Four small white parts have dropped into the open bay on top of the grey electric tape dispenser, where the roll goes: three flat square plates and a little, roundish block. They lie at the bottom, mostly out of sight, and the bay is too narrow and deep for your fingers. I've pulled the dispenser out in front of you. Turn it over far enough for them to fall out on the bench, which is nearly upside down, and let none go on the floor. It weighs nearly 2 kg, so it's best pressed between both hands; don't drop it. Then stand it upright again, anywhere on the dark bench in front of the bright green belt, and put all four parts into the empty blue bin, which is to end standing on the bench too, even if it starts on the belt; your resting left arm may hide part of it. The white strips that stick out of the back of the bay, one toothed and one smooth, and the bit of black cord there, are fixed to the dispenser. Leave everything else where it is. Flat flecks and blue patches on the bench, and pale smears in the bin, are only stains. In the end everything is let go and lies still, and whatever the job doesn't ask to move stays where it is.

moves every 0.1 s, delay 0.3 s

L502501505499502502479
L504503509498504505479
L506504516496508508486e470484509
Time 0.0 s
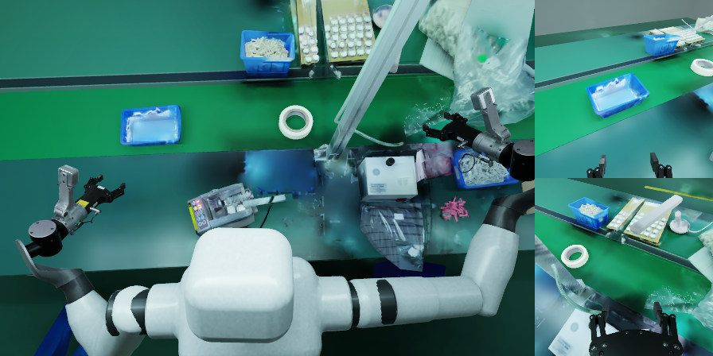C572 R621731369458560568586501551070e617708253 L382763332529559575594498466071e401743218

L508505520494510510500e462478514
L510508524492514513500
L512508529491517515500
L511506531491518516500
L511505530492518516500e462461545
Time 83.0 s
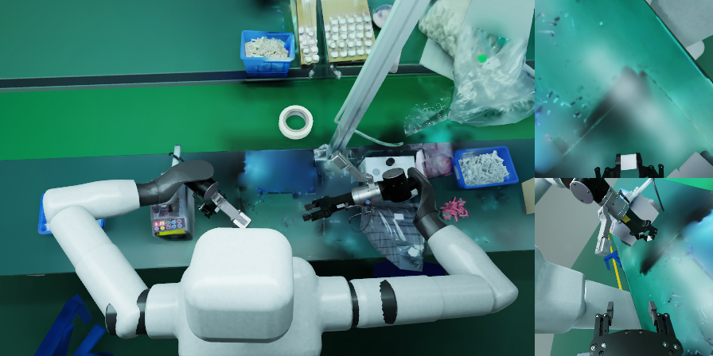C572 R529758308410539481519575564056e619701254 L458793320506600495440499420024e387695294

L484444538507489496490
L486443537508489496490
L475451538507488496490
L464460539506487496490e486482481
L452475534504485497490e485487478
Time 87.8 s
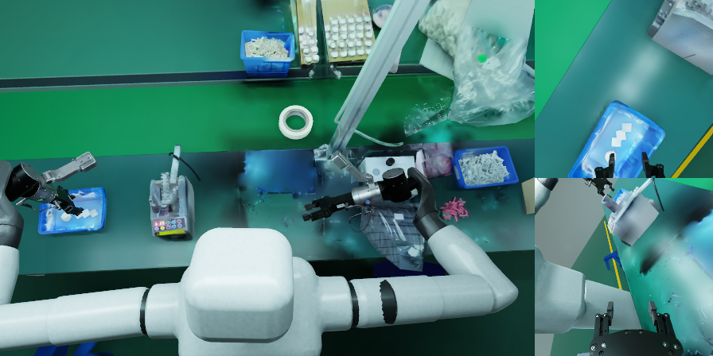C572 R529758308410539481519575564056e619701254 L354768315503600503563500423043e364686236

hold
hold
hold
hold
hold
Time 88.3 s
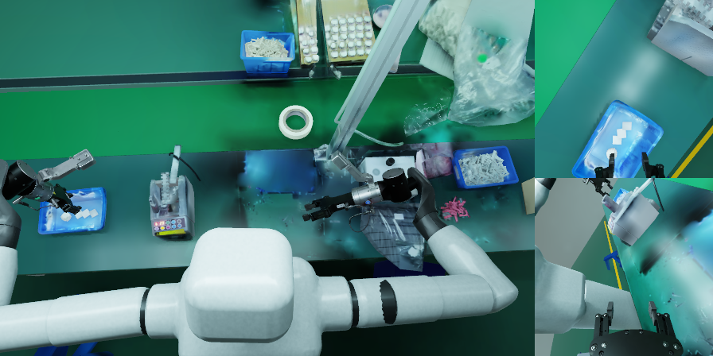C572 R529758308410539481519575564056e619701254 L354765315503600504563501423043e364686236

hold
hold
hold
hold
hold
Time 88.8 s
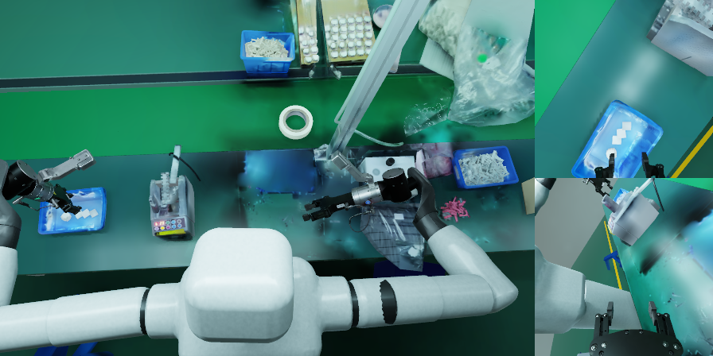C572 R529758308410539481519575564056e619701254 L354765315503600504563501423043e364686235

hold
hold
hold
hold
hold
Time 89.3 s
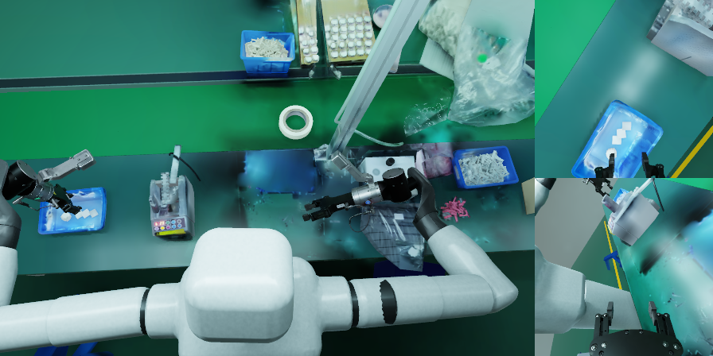C572 R529758308410539481519575564056e619701254 L354765315503600504563501423043e364686235

done
